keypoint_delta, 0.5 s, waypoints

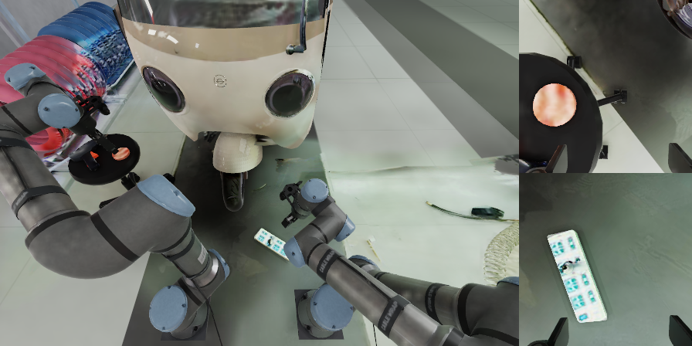R 145 842 410, -7 98 18, 80 -5 60, 88. L -570 565 570, 6 98 17, 80 5 -60, 88. Camera 1124, -1 79 62, 100 1 0

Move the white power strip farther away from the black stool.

R435646493539499437491508484 L395501579462499437515509487
